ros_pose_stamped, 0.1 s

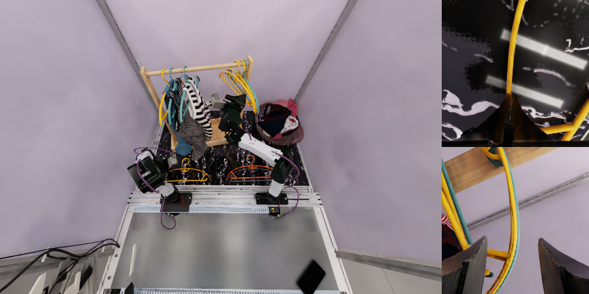R 400 -86 472, 94 -28 19, -27 -30 92, 44. L 184 395 17, 16 -41 -90, -93 -36 0, 5. Camera -180 12 952, 52 1 -86, 1 -100 -1
right_pose: {position: {x: 0.3995, y: -0.0864, z: 0.4723}, orientation: {x: 0.572, y: 0.281, z: 0.568, w: 0.521}}
right_gripper: {position: 0.0440}
left_pose: {position: {x: 0.1836, y: 0.3946, z: 0.0173}, orientation: {x: 0.802, y: -0.552, z: 0.190, w: 0.128}}
left_gripper: {position: 0.0048}

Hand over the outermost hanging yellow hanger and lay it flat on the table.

right_gripper: {position: 0.0438}
left_pose: {position: {x: 0.1814, y: 0.3927, z: 0.0173}, orientation: {x: 0.803, y: -0.549, z: 0.188, w: 0.135}}
left_gripper: {position: 0.0000}
